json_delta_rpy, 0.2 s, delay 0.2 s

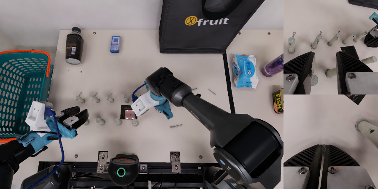R 264 -79 13, -6 -4 -100, 85 52 -7, 5. L 218 196 112, 63 -51 -58, -31 -86 41, 32. Camera 107 -24 691, 29 1 -96, 1 -100 -1

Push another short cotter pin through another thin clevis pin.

{"right": {"position": {"x": 4.3, "y": 4.2, "z": 12.8}, "rotation": {"roll": 1.5, "pitch": -2.0, "yaw": -7.6}, "grip": 0.02}, "left": {"grip": 0.35}}
